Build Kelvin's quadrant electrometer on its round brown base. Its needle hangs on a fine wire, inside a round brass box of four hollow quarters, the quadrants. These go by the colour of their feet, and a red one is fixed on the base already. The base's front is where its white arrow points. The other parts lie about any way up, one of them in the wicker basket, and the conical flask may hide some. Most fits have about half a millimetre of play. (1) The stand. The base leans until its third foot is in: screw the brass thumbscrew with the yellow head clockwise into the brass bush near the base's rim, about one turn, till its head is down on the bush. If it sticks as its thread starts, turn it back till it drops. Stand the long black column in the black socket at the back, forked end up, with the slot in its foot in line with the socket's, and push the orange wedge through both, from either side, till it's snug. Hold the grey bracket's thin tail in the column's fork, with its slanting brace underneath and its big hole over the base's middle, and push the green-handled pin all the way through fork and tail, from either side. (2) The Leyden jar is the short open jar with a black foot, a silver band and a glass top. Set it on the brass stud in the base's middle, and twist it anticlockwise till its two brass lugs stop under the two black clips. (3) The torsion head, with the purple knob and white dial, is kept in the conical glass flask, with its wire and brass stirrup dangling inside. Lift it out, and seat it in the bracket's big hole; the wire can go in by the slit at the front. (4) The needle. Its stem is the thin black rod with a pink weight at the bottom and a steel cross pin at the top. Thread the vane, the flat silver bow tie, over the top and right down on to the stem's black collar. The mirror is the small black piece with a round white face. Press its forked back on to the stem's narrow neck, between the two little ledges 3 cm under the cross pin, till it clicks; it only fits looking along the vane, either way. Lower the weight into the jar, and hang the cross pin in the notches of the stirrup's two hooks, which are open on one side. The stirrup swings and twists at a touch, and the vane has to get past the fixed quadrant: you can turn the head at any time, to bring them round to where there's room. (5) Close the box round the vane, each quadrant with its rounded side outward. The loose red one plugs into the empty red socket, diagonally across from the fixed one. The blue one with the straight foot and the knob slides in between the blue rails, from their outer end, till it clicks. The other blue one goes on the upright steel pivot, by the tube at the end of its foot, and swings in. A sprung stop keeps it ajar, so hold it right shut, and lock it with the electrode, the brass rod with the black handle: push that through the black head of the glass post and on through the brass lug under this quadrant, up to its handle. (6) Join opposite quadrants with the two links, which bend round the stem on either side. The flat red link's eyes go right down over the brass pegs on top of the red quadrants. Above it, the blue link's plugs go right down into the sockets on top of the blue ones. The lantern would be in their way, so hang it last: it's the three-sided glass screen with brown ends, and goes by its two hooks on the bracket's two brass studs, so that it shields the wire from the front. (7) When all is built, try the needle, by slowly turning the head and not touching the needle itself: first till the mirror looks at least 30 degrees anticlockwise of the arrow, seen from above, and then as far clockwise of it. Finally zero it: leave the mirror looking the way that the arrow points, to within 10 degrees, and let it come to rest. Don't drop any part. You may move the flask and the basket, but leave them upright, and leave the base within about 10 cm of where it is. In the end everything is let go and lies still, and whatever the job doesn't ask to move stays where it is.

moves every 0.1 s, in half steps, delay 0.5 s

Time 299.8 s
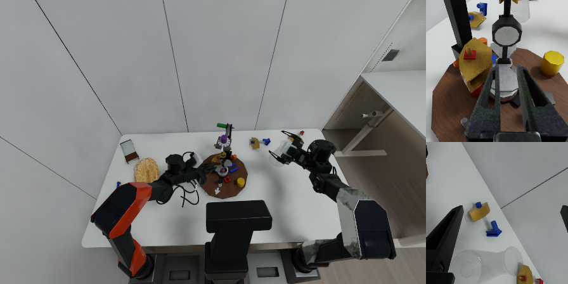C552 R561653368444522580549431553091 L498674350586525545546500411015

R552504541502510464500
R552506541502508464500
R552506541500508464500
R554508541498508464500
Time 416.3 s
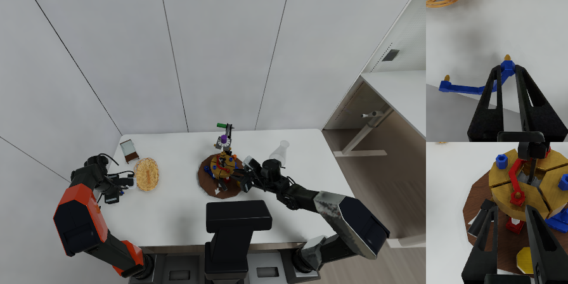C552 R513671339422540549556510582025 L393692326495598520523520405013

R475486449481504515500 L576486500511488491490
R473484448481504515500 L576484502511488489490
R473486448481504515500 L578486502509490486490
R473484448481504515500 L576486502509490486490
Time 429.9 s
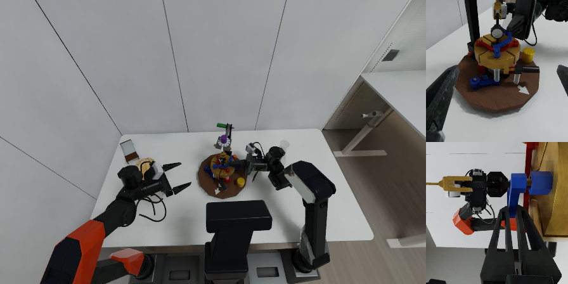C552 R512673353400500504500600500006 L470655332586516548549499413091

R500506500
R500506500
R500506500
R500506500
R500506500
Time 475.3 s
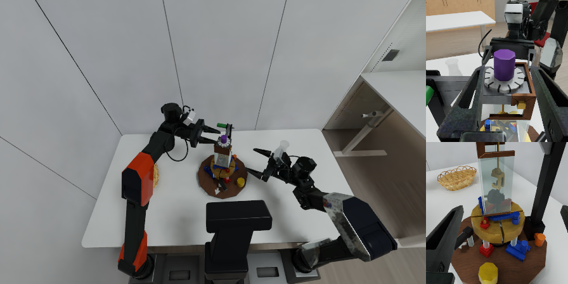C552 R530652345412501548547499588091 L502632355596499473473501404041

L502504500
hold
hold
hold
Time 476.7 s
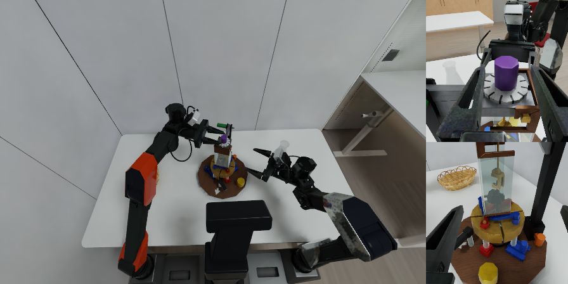C552 R530652346412501548548499588091 L506632354596499472472501404041

L510502497
L504500500
hold
L500498502500498500460
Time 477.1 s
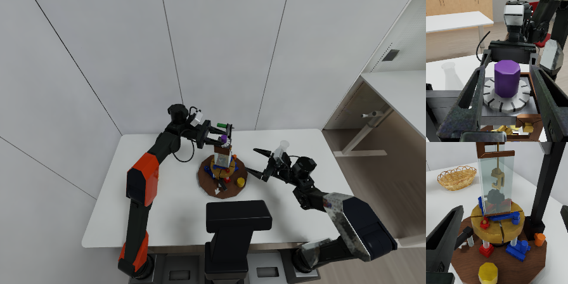C552 R530652346412501548548499588091 L508632354596499472472501404041

L500500502500498500460
L500498500500500500474
L500500500500500500479
L500500500500500500479
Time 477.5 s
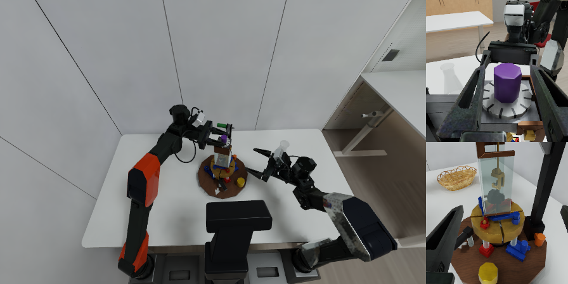C552 R530652346412501548548499588091 L510632353596499472472501404041

L500500500500500500479
hold
hold
hold
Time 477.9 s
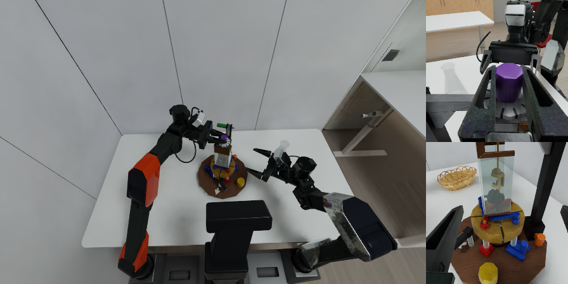C552 R530652346412501548548499588091 L510633353596499472472501404022

hold
L500500502500490500490
L500498502500480500490
L500500502500474500490
L500500500500476500490
L500500500502476500490
L500502502500476500490
L498500502500476500490
L498500502500476500490
L498500502500474500490
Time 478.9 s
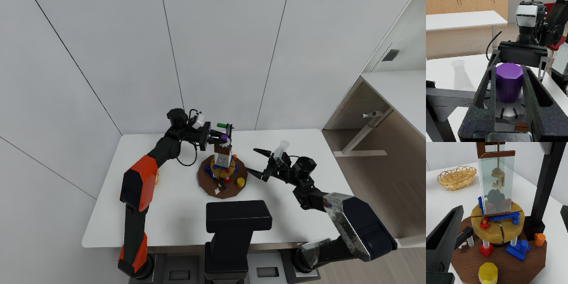C552 R530652346412501548548499588091 L510632354599499485485501401022

L498500500500474500490
L498500500500476502490
L500500500500476500490
L500500500500476500490
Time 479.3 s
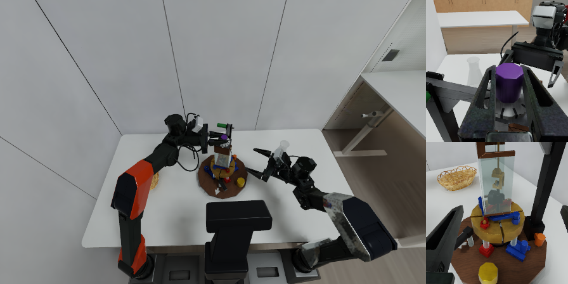C552 R530652346412501548548499588091 L510632355600499502502501400022

L498500500502476500490
L498500500500476500490
L498500500500476500490
L498502500500478500490
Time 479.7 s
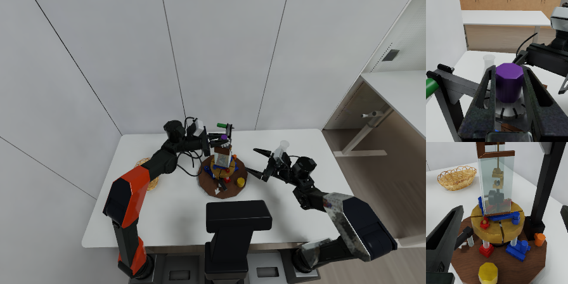C552 R530652346412501548548499588091 L510632356598499519519501402022

L498500500500478500490
L498500500500476500490
L498502500500476500490
L498502500500476500490
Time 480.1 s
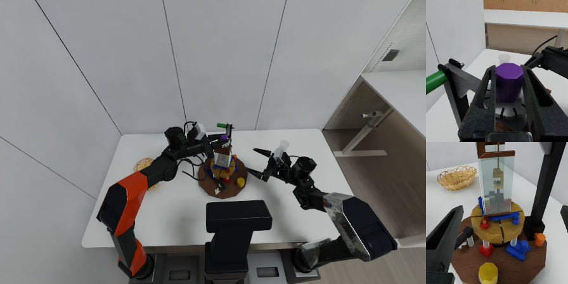C552 R530652346412501548548499588091 L510632356593499536536501407022

L500500500500476500490
L500500500500478502490
L500500500500478502490
L498500500500476500490
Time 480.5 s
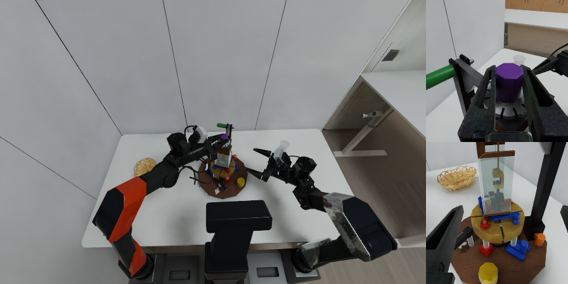C552 R530652346412501548548499588091 L509632357586499551551501414022

L498500498502476500490
L498502498502478500490
L500502500500478500490
L500502500500478500490
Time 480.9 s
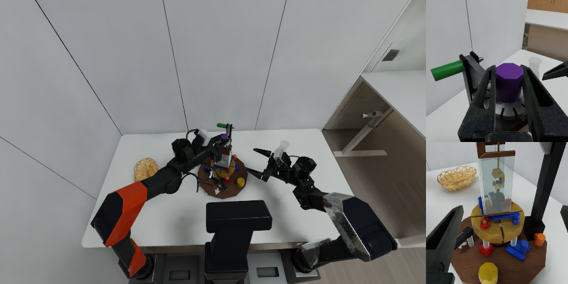C552 R530652346412501548548499588091 L509632358577499564564501423022

L502500500500478502490
L502502500500476502490
L500502500500476500490
L500500500500478500490
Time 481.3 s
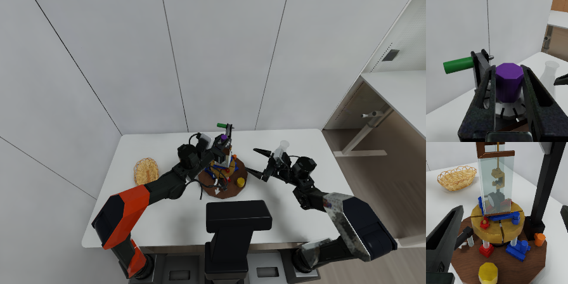C552 R530652346412501548548499588091 L508632358563499578578501437022

L500502500500478502490
L500502500500476502490
L500502500500476502490
L502502500500486502490
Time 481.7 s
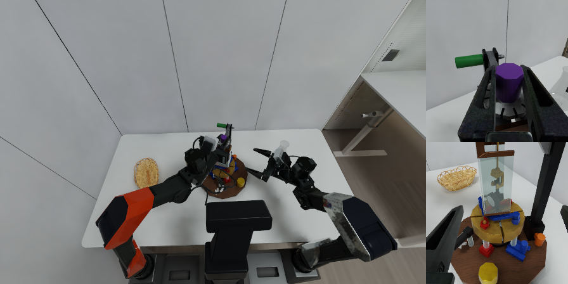C552 R530652346412501548548499588091 L507632358549499587587501451022

hold
hold
hold
hold
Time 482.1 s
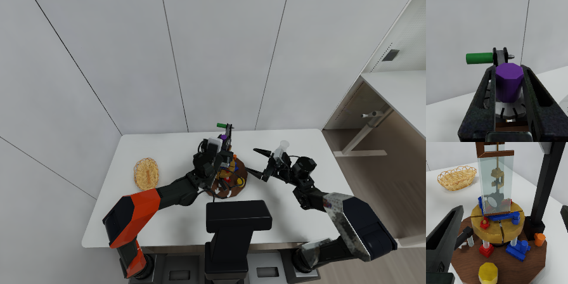C552 R530652346412501548548499588091 L507632359533499594594501467022

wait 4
L500502502500510500490
L500500502500520500490
L496500500500524500490
L496500500498524498490
L496500500498522498490
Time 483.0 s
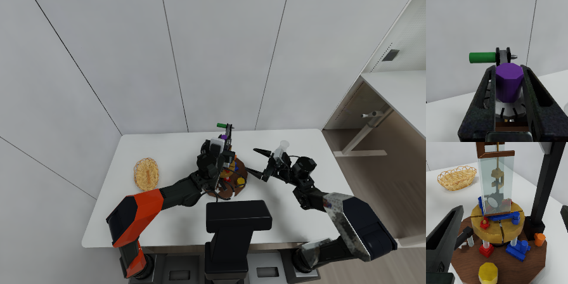C552 R530652346412501548548499588091 L507632359529499596596502471022

L494500500500522500490
L494500500500522500490
L496500500500522500490
L496500500500522500490
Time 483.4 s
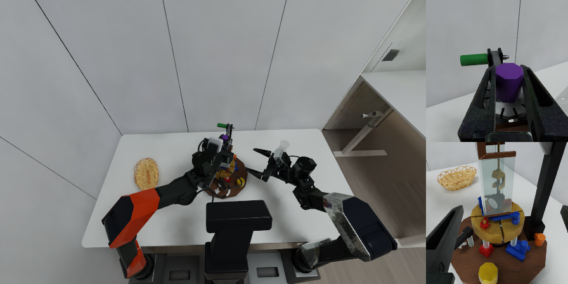C552 R530652346412501548548499588091 L508632358543499590590502457022

L496500500498524500490
L494500500498522500490
L494500500500522498490
L496498502500522498490
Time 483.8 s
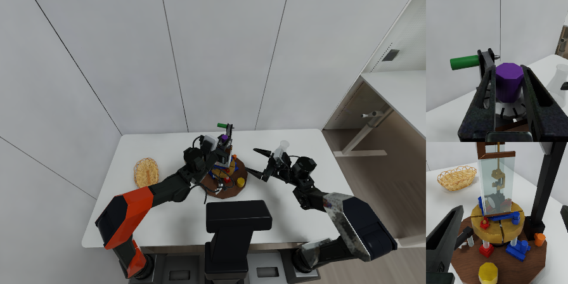C552 R530652346412501548548499588091 L509632358557499582582502443022

L498500500498522500490
L498500502498522500490
L498502502498524500490
L496502502500522500490
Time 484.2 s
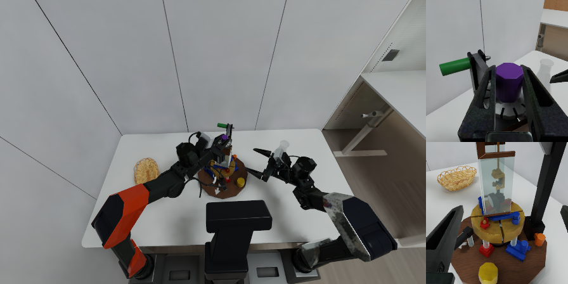C552 R530652346412501548548499588091 L509633358570500571571502430022

L496502502500522500490
L498502500498522500490
L498502500498522500490
L498500500498524500490
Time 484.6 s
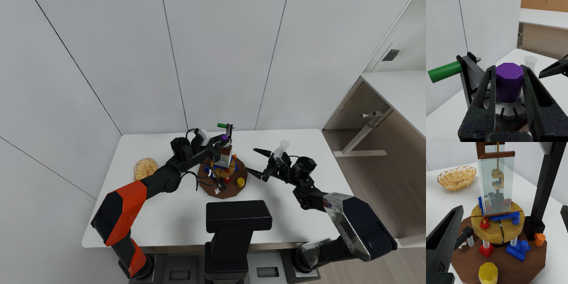C552 R530652346412501548548499588091 L510633357581500558558502419022

L498502500500524500490
L496500502500522500490
L496500502498522500490
L498502500498524500490
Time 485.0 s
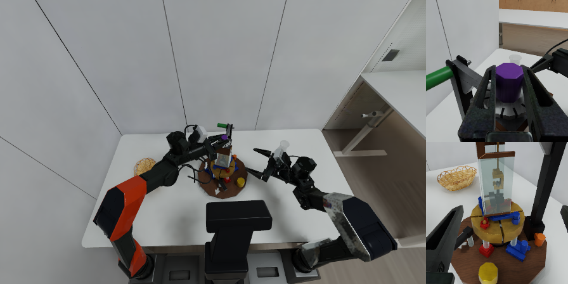C552 R530652346412501548548499588091 L510633356590499544544502410022

L498502498500524500490
L498502500500524500490
L498500500498524500490
L498500500498524500490
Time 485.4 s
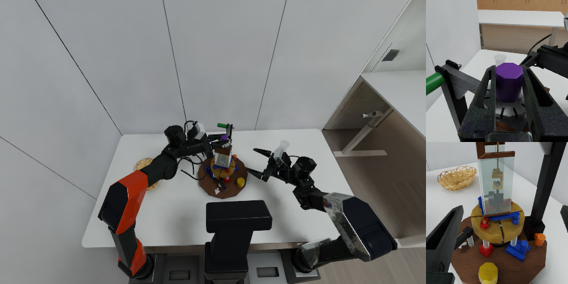C552 R530652346412501548548499588091 L510633356596499528528501404022

L498500500500524500490
L498502500500524500490
L498502500498524500490
L498502500498524500490
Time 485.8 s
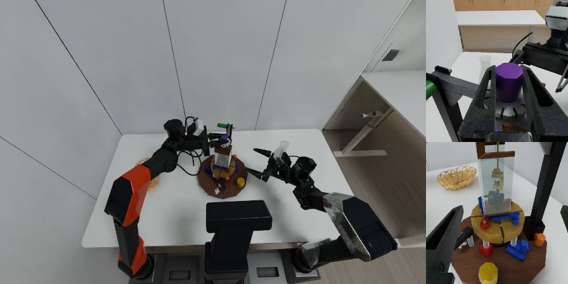C552 R530652346412501548548499588091 L510633355599499513513502401022

L498500500500524500490
L498502500500524500490
L496502500498524500490
L498500500498514500490
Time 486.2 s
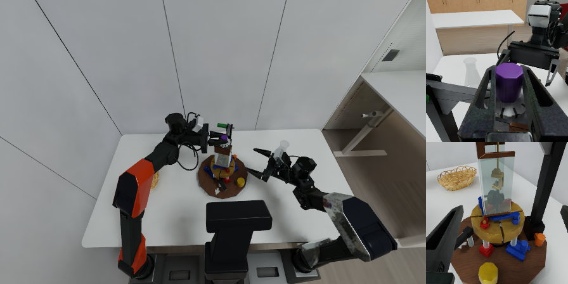C552 R530652346412501548548499588091 L510633354600499493493501400022

hold
hold
hold
hold
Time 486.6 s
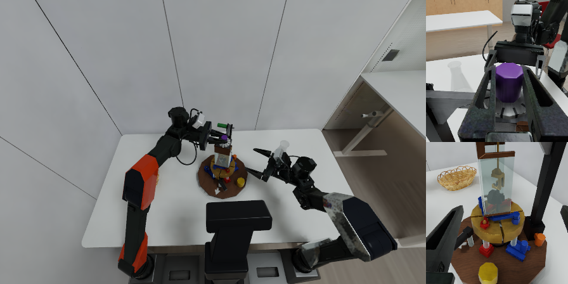C552 R530652346412501548548499588091 L510633353597499477477502403022

L500500500500490500490
L502500500500480500490
L502500500500474500490
L500498500500474500490
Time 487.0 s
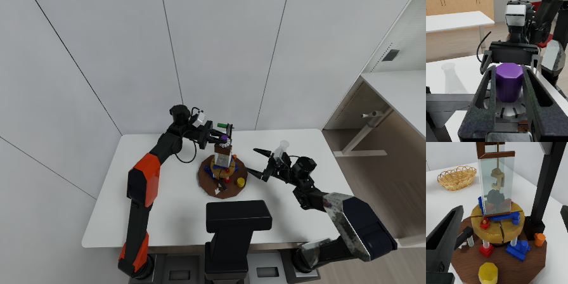C552 R530652346412501548548499588091 L510632353596499472472501404022

L500500500500474500490
L500500500500476500490
L498500500500476500490
L498500500500474500490
L498500500500474500490
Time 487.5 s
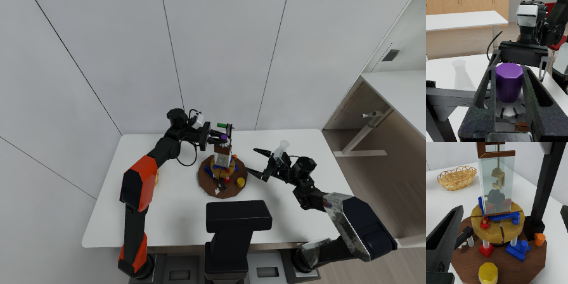C552 R530652346412501548548499588091 L510632354599499485485501401022

L498498500502474500490
L500498500500476500490
L498498500500476500490
L498498500502476500490
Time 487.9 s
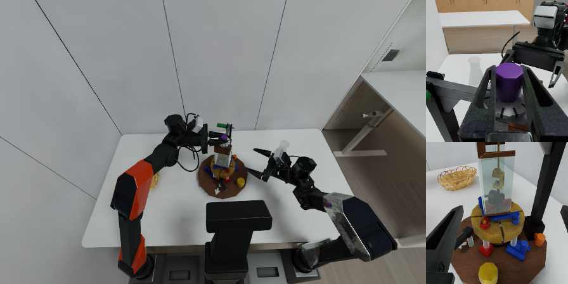C552 R530652346412501548548499588091 L510632355600499503503501400022

L498498498502474500490
L498500498500474500490
L498498498500476500490
L498498498500476500490
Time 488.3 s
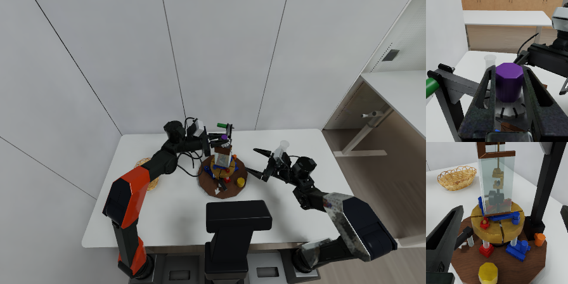C552 R530652346412501548548499588091 L510632356598499520520501402022

L498498498500476500490
L498500496500486500490
L500498496
hold
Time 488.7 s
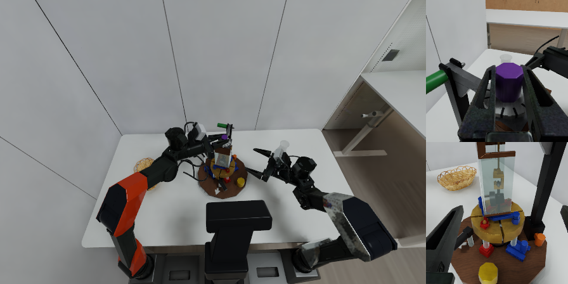C552 R530652346412501548548499588091 L510633356593500538538501407022

hold
hold
hold
hold
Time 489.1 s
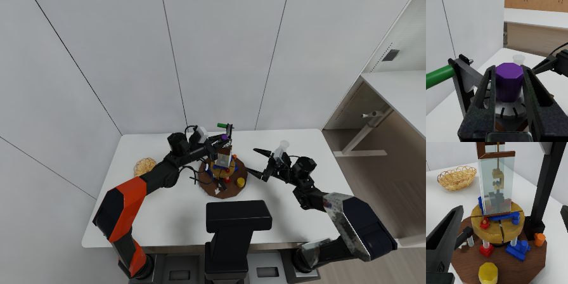C552 R530652346412501548548499588091 L510633357587500549549501413022

hold
hold
L498500500502500498514
L498500500502500498514
L500500498500500500512
L500496498
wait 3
L490498495
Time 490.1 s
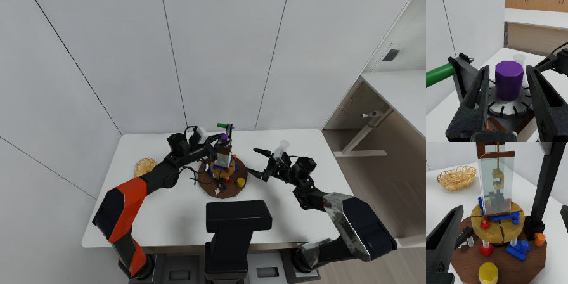C552 R530652346412501548548499588091 L510633357587500550550501413034

L480500493
L469500484
L465502484
L473500486
L477500489
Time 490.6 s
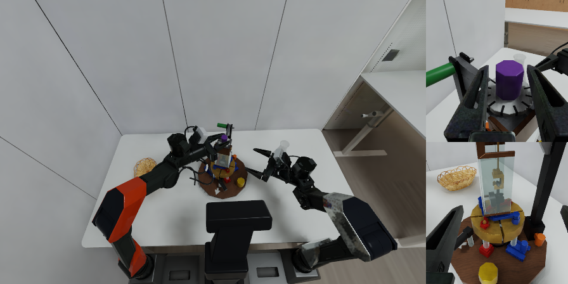C552 R530652346412501548548499588091 L509633357587500550550501413035

L481504489
L480502491
L484502491
L484502493
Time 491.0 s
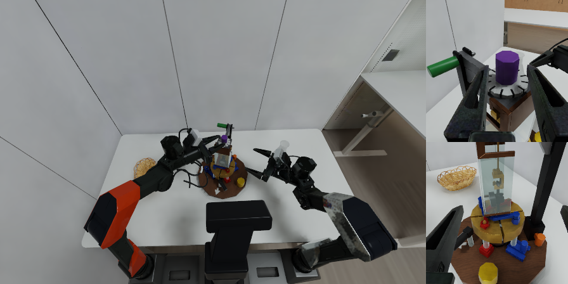C552 R530652346412501548548499588091 L504632354587500549549501413035

L484502493
L484500493
L488500495
L494502498
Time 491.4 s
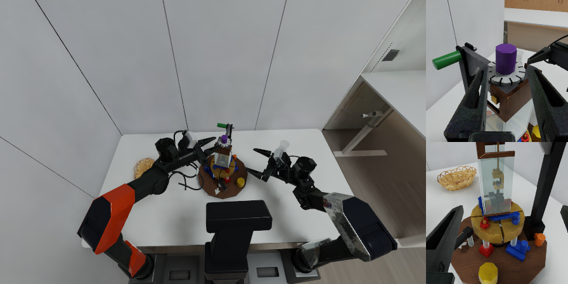C552 R530652346412501548548499588091 L501633352587500549549501413035

L498504500
hold
hold
hold
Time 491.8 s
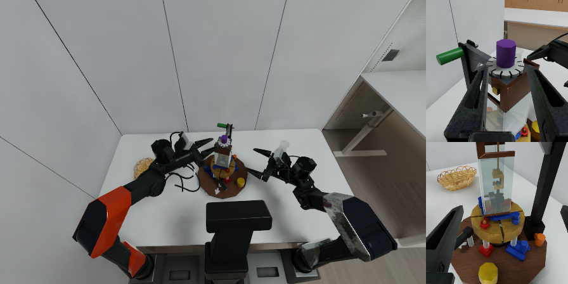C552 R530652346412501548548499588091 L498632350587499550550501413035

L482500491498500502540
L469498482498500502540
L463494480500500500531
L479498489500500500512
L482502493498500500516
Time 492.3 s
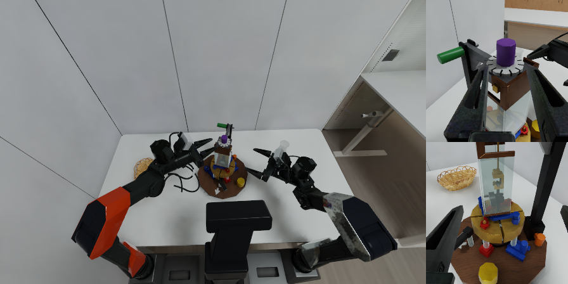C552 R530652346412501548548499588091 L498633350587500550550501413035

L482502491498500502513
L480498491500498502507
L484498491
L486502491
